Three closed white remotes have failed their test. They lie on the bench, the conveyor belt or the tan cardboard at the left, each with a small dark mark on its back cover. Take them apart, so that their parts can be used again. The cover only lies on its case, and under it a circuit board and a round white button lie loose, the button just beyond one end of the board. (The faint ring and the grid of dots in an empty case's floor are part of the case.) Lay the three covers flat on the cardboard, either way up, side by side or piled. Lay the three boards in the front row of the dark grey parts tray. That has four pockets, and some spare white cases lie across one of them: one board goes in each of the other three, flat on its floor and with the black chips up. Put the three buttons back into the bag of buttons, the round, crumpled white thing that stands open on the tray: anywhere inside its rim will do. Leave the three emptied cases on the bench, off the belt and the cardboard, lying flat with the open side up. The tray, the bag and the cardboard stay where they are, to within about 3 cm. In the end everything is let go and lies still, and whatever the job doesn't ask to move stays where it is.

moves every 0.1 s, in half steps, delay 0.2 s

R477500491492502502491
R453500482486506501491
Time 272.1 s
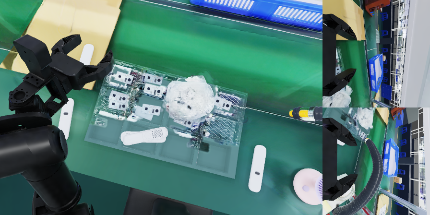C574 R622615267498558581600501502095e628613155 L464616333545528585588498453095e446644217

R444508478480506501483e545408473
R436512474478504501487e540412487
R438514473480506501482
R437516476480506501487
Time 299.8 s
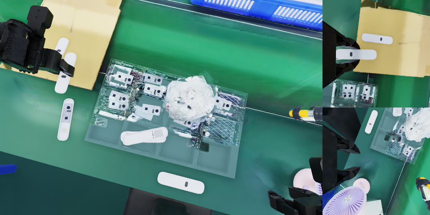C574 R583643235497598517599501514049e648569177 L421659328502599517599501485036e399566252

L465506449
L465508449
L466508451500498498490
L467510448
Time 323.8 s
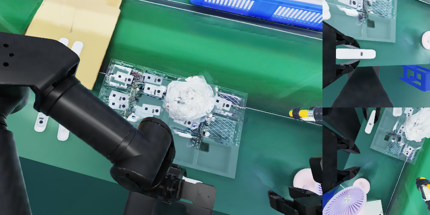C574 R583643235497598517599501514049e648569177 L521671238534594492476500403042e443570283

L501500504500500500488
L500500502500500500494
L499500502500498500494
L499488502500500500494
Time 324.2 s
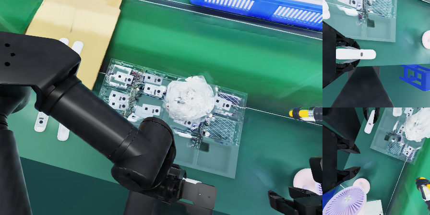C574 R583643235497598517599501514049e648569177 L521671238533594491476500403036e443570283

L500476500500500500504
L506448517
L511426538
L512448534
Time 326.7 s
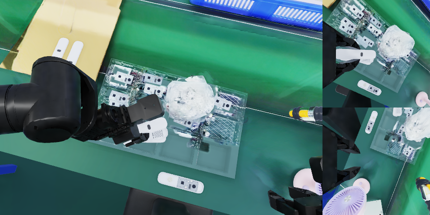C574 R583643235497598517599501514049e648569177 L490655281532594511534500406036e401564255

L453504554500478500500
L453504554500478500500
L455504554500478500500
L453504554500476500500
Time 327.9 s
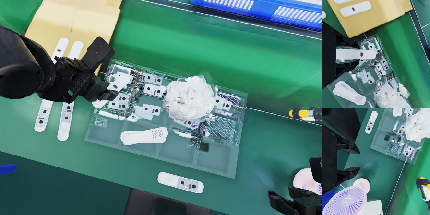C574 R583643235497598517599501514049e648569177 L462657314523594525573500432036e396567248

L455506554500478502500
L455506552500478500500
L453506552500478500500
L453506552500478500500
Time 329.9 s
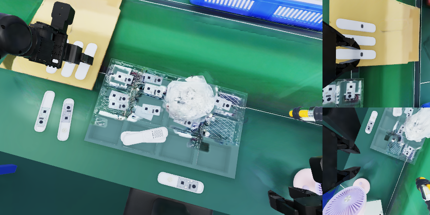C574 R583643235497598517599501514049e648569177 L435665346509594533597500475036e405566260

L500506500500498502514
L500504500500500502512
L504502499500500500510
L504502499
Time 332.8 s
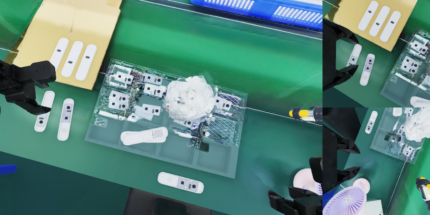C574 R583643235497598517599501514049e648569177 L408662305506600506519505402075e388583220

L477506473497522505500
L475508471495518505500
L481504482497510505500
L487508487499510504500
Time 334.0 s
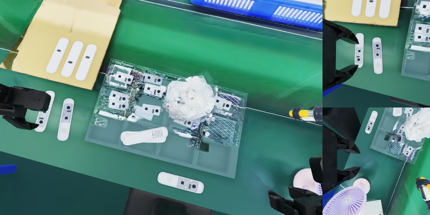C574 R583643235497598517599501514049e648569177 L401667294501600500489500401075e387584212

hold
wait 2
L496520499
L496540499
L499542496
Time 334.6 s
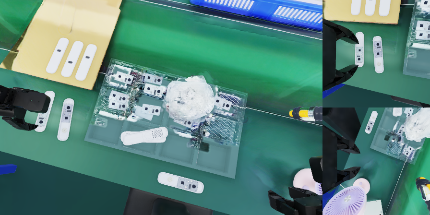C574 R583643235497598517599501514049e648569177 L400668294500600500487500401075e387584212

L501532496
L500518498500498500476
L500506498500498500476
L500500500500500500481
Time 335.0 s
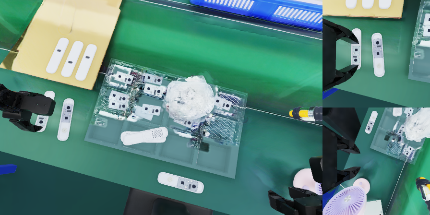C574 R583643235497598517599501514049e648569177 L400675294500600500487500401073e387584213

L500500498500500500487
L501500498500500500487
L501500498500500500487
L501488498
L500476498
L500452500
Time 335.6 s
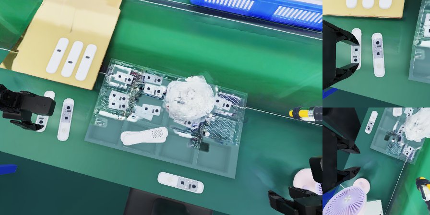C574 R583643235497598517599501514049e648569177 L400675294500600500488500401064e387584213

L502434501
L503454503
L501484506
hold
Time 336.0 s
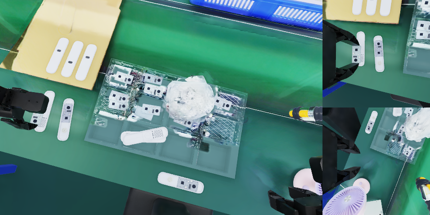C574 R583643235497598517599501514049e648569177 L399666293500600500488500401064e387584210

hold
L518498498500488500490
L537498493500474500490
L555498489500468498490
L559498488500466498490
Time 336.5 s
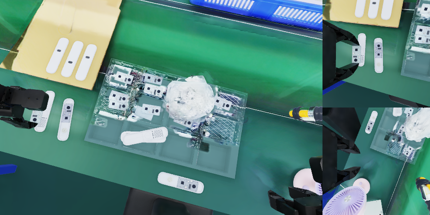C574 R583643235497598517599501514049e648569177 L401665294499600501495501400064e387584210

L561496490500466498490
L563496489500466498490
L563496489500466500490
L562496492500468500490
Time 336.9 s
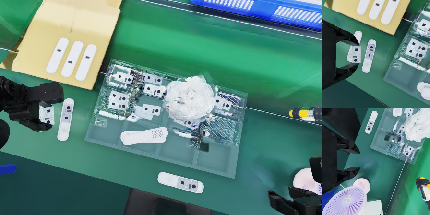C574 R583643235497598517599501514049e648569177 L412664291500600500522500402064e388585213

L562496492500468500490
L560496492500466500490
L560492494502466500490
L559490498502466500490
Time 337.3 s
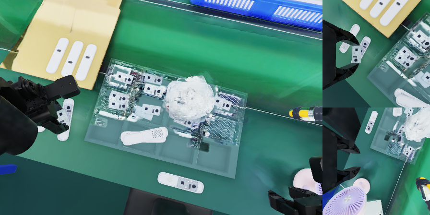C574 R583643235497598517599501514049e648569177 L423665289500600499547499412064e388584223

L559486496502460501490
L565482489501448504490e528344592
L575472487501438504490e533334589
L575464488501422506490e537346580
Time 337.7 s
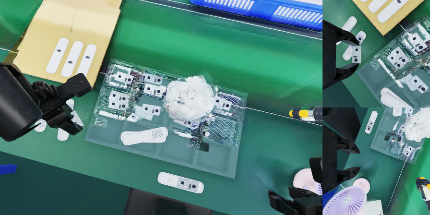C574 R583643235497598517599501514049e648569177 L433667288502600499557498418064e391580233

L576464490502410508490e541368570
L575468495501404512490e541392562
L566478493497402515490e540418556
L555492491493410516490e536442549
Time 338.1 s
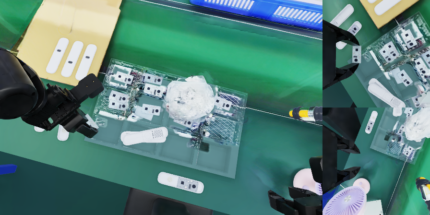C574 R583643235497598517599501514049e648569177 L446666285507600501570496429064e393565242

L528502487493438514490e527468535
L515520484494466510490
L518526488497478503490
L516524490498484500490
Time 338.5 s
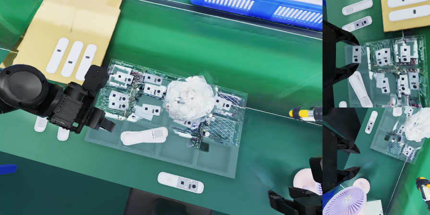C574 R583643235497598517599501514049e648569177 L455664285501600501594500465064e398556249

L508520492498492500490
L503518495
L501516498
L500514500
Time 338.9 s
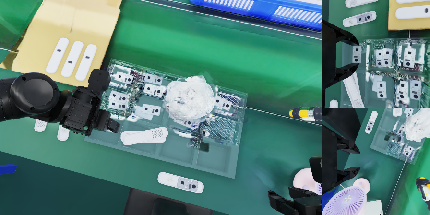C574 R583643235497598517599501514049e648569177 L457669284499600500597501477064e400557252

L500514500
L500514500
L500510500
L502508500
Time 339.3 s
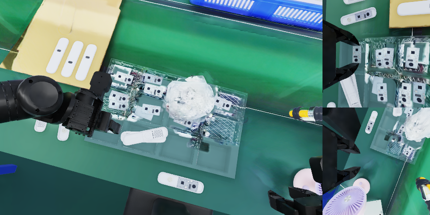C574 R583643235497598517599501514049e648569177 L457672283499600500597501477064e401557253

L502504501502502500514
L500500502500502500505
hold
hold
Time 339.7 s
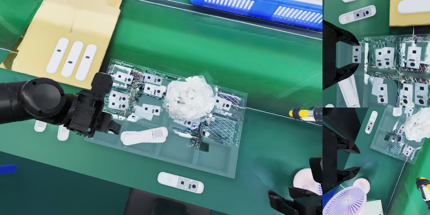C574 R583643235497598517599501514049e648569177 L457674283499600500597501477065e402558254

hold
hold
L500474500
L500448500
L492450502501518498500
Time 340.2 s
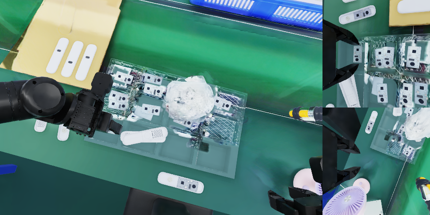C574 R583643235497598517599501514049e648569177 L457673283499600499597501476069e401557254

L482464500501534498500
L472478503501534498490
L468484503501534498490
L463488500500536500482
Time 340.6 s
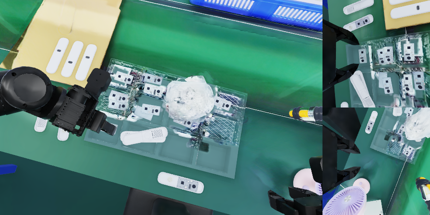C574 R583643235497598517599501514049e648569177 L454665283499600500592500461068e399556249

L464490502500536500486
L466492502500534498481
L467492501501534498487
L467492501502536500482
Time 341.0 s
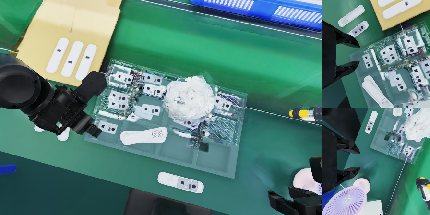C574 R583643235497598517599501514049e648569177 L446663283499600499578500437050e396559245

L471492499501536498488
L471492501501536498492
L478494501501536496500
L459496493500542500500e477522419
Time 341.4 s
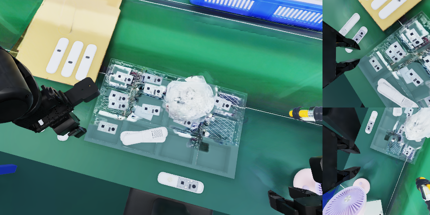C574 R583643235497598517599501514049e648569177 L437662283498600499562501421033e391571238

L451494483498550500500e475508403
L440490479497556503500e475494393
L428488472496562507500e478482390
L433490467494550512500e484478415
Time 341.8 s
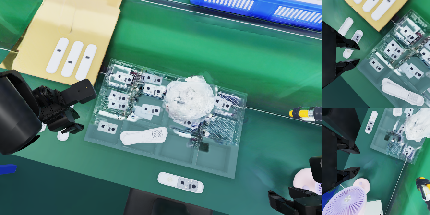C574 R583643235497598517599501514049e648569177 L435663286504600503545501411031e389578228

L436498464493540512500e491478434
L462508478495526505500
L474506494498520500500
L483504496498512500500
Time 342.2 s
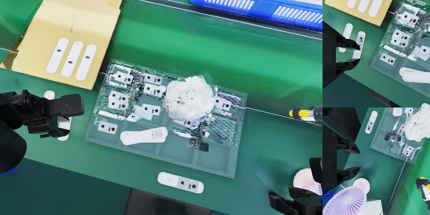C574 R583643235497598517599501514049e648569177 L425662283500600501516501401031e386576215

L487506499500508500500
L491508498500512500500
L487510499500514500500
L489510498500512500500
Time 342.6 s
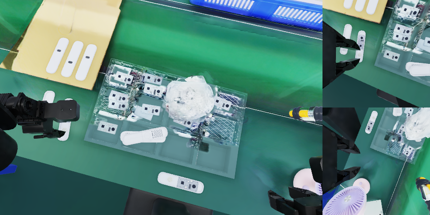C574 R583643235497598517599501514049e648569177 L422663282500600500506500400031e386575211

L487510499500512500500
L491506498500508500500
L496502499
hold
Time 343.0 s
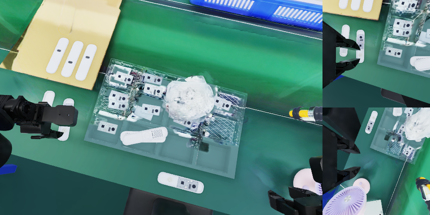C574 R583643235497598517599501514049e648569177 L420665282500600500496500400031e386575210

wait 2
L500520498
L501540494
L500542490
L501534494
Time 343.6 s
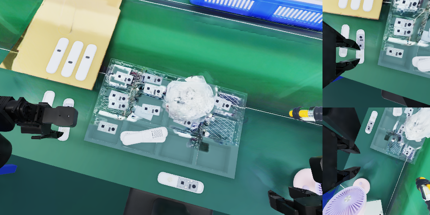C574 R583643235497598517599501514049e648569177 L420668282500600501496501400031e386575210

L499518496498498500476
L501508496498498500476
L501502498500500500483
L501502498500502500490
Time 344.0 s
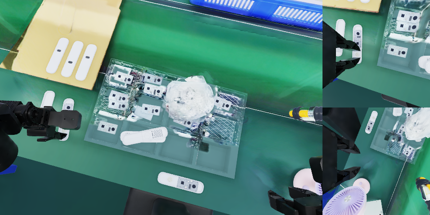C574 R583643235497598517599501514049e648569177 L420673282500600500497500400021e386575212

L501502498500500498490
L501502496498500499490
L501490496
L501478498
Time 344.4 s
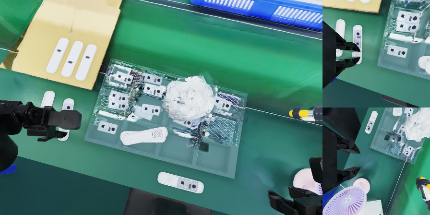C574 R583643235497598517599501514049e648569177 L420673282500600501497501400017e386575212

L500450502
L501432504
L502454508
L502482508
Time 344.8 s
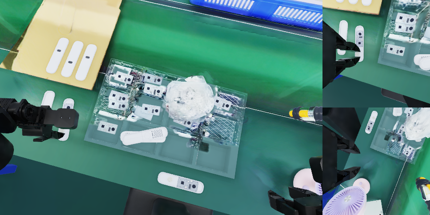C574 R583643235497598517599501514049e648569177 L420669280500600498497498400017e386575210

L500496502
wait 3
L524494507504496499490
L549492509505494497490
L570492510505494495490
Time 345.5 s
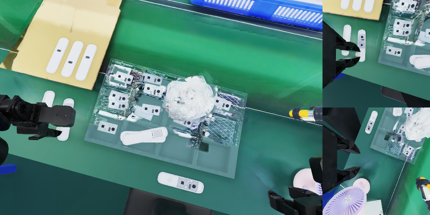C574 R583643235497598517599501514049e648569177 L420663281500600500497500400017e386575208

L573492512503492495490
L575492513503494495490
L573492514505494495490
L573492514505494495490
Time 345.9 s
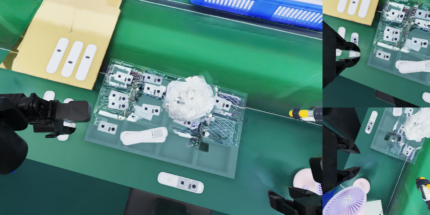C574 R583643235497598517599501514049e648569177 L433661284503600503504503400017e387576217

L573490514505494495490
L571488514505492495490
L571488514505492495490
L570486518507494496490
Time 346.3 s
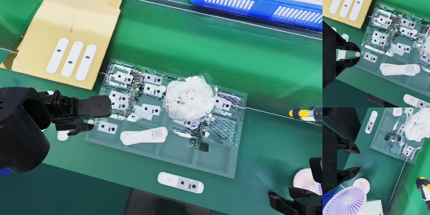C574 R583643235497598517599501514049e648569177 L448660286507600506511506401017e389575231

L567486521507492496490
L565486524505492497490
L565488522505492497490
L566492519505490497490
